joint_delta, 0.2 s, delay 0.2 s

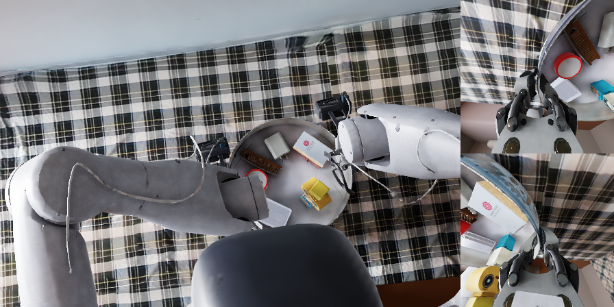R joints 29 -53 -59 -106 47 33 30, 346 -236 75, -1 -1 -100, 16 -99 1, 4. L joints -14 -85 38 -105 -111 47 30, 301 17 74, 16 2 -99, 16 -99 0, 4. Camera 175 31 1277, 18 -2 -98, -11 -99 0

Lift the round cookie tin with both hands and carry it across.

R438515592482649636385496 L413505611542767417210496
